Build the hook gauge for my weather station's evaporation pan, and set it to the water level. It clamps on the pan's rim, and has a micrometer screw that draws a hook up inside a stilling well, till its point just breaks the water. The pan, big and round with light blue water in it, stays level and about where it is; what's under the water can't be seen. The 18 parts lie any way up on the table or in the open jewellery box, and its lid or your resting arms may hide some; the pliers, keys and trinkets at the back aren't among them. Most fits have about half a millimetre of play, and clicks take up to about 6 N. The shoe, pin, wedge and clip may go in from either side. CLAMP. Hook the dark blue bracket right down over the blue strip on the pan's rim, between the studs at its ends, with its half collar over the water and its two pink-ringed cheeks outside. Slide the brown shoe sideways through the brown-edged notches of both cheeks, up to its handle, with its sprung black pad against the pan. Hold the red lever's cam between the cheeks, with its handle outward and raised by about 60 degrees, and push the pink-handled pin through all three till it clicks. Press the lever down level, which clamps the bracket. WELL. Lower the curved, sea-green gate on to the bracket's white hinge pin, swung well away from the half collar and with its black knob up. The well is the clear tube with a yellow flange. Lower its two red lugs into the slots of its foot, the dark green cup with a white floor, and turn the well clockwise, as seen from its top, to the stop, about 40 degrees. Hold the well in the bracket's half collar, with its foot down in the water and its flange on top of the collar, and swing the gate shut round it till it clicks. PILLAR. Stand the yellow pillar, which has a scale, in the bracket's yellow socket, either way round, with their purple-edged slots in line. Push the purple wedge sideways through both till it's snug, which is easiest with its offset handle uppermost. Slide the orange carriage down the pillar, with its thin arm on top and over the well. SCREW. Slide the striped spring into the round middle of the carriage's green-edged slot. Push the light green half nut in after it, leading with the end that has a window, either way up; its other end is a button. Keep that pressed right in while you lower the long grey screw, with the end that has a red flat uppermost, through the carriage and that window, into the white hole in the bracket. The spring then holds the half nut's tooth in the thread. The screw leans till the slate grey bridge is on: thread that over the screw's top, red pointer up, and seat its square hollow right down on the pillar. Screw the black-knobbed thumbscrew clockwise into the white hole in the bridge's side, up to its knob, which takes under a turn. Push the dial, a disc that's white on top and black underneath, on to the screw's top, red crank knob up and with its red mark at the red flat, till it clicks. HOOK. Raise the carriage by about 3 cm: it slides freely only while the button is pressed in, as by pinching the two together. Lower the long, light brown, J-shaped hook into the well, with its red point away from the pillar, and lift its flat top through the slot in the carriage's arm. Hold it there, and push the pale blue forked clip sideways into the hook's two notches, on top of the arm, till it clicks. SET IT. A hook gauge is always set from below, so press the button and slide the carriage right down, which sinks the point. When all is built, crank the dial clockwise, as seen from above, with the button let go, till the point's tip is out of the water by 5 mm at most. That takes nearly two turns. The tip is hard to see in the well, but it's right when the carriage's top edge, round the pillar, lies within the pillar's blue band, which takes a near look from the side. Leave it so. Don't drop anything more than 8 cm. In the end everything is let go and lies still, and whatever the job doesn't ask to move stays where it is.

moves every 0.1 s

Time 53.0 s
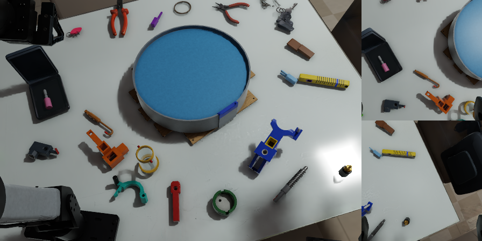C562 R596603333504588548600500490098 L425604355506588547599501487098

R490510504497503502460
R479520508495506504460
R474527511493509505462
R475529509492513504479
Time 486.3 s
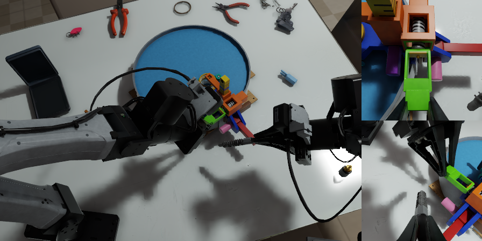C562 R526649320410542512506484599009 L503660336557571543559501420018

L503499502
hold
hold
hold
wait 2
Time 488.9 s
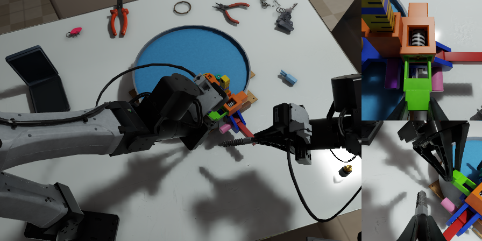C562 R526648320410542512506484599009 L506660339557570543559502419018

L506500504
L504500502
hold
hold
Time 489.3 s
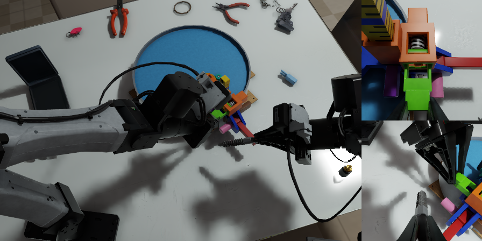C562 R526648320410542512506484599009 L507660339557570543559502419018

hold
L500500500500500499514
L500500500500500499509
L499501499500500500505
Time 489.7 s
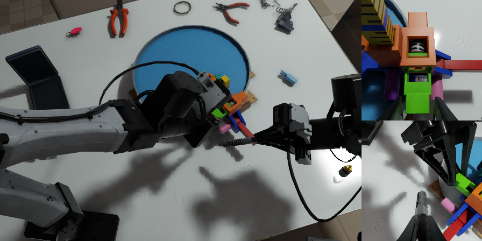C562 R526648320410542512506484599009 L507659340558569543559502419028

L498503498
L498502499
L498502499
L499502499
L499502499
L498502499
L499502499
L499502499
L499502499
L499502499
L499502499
L499502499
L499502499
L499502499
L499502499
L499502499
L499502499
L499501499503499496500
L500500499506499491500
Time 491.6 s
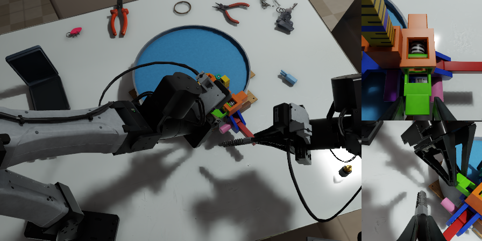C562 R526648320410542512506484599009 L508659340560567545559502419027

L499500498508499488500
L499498497509499488500
L499496498509499488500
L498496498509499488500
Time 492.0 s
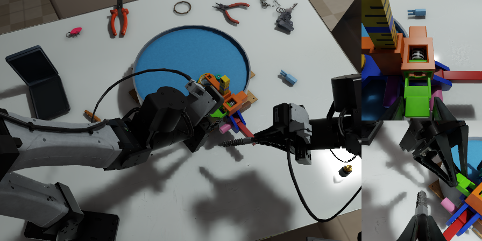C562 R526648320410542512506484599009 L508658340569550552559501419027

L498500498505499493500
L497505497
L499505498
hold
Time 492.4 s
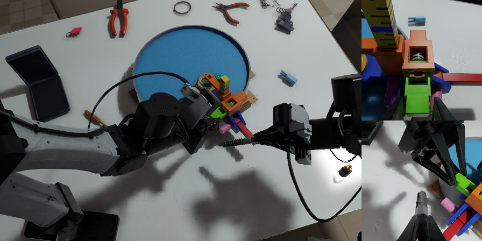C562 R526648320410542512506484599009 L508658340571547553559501419027

hold
L499501500501499499500
L497502501
L497503501
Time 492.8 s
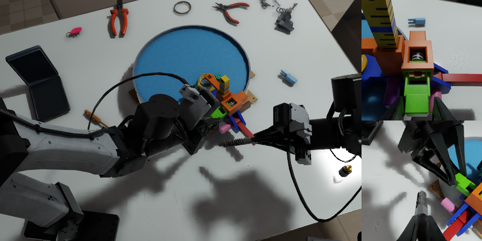C562 R526648320410542512506484599009 L507658340571546553559501419027

L498502501
hold
hold
hold
L499500501501499499481
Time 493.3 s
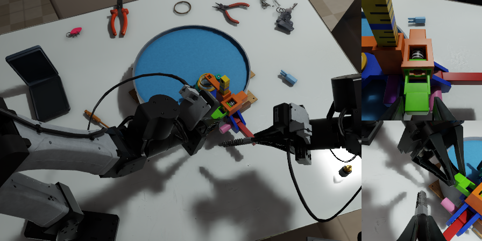C562 R526648320410542512506484599009 L507658340571546553559501419027

L499500501501499500481
L499502500500499500490
L499501501500499500490
L499501501500499501490
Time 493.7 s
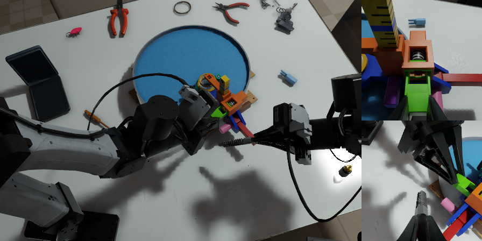C562 R526648320410542512506484599009 L507658340572545554559501420018

L499501501
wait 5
L502500503499500499490
L505499505499500497490
L509499505
L511500506
L511499506
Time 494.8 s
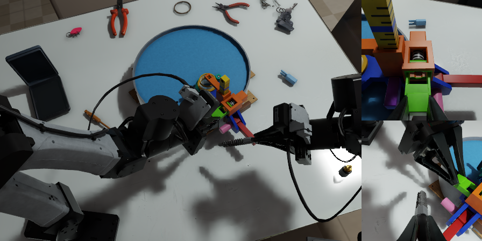C562 R526648320410542512506484599009 L508658340572544554559501420018

L513496508
L515495510499501497490
L516494510499501497490
L518492511500501497490
L519489513500501496490
L500500500500500500490
L500500500
L497505498
L497505498
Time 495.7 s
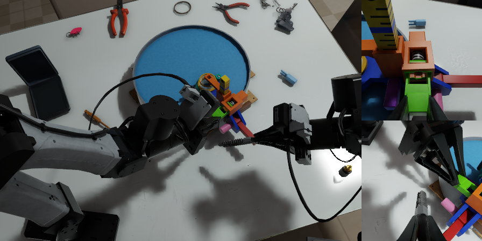C562 R526648320410542512506484599009 L508658340572544554559501420018

L498504499
L500501500
L500500500
hold
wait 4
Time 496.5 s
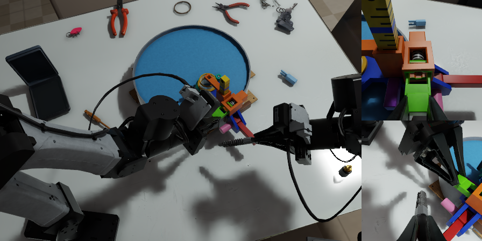C562 R526648320410542512506484599009 L508658340572544554559501420018

L502497503500501499490
L503494505500502497490
L505493506500502496490
L506491506500503494490
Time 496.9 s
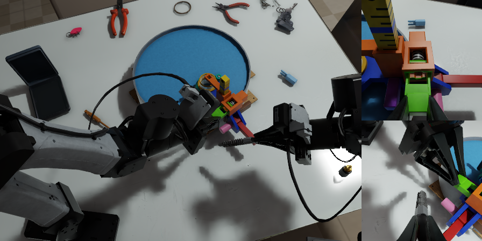C562 R526648320410542512506484599009 L508658340572544553559501419018

L508492504501500494490
L510494501502497493490
L511492500500494495490
L510490500498493498490
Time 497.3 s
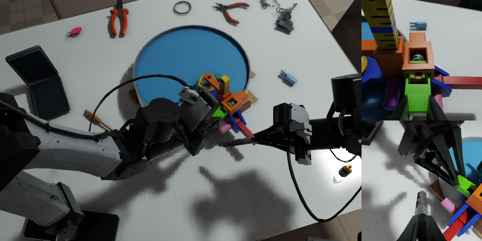C562 R526648320410542512506484599009 L508658340571543556561502421018

L508488503495495499490
L506486506494499499490
L503487506498503499490
L503488506501507498490
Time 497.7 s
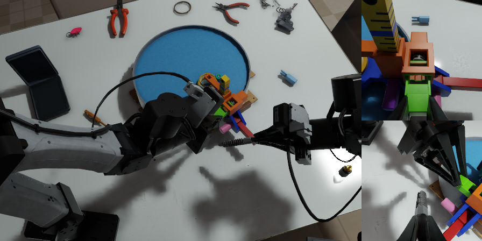C562 R526648320410542512506484599009 L509658340568549555563500422018

L502491507504508495490
L502493507505508492490
L504494503504503493490
L505493500502499496490
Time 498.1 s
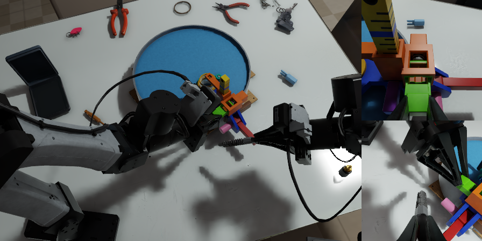C562 R526648320410542512506484599009 L509658341573545552559499419018

L506492499502497497490
L505491501502497497490
L505491502502498497490
L505491502501499497490
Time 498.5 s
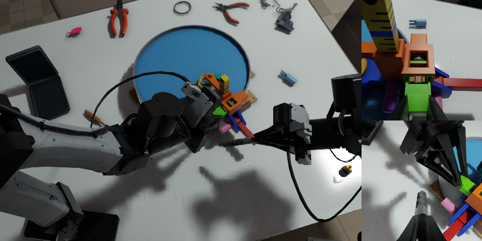C562 R526648320410542512506484599009 L509658341571545554560499420018

L504491502501499497490
L505491502501499496490
L505491502501500496490
L504491502501500497490
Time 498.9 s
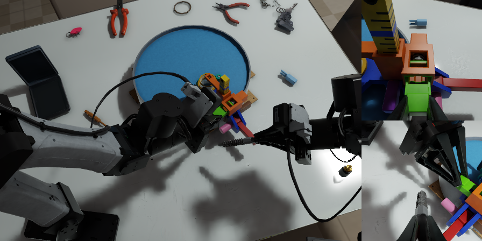C562 R526648320410542512506484599009 L509658341571545554561499421018

L504492502501500497490
L504492502502500497490
L504492502502500497490
L504492502501500497490
L503493502
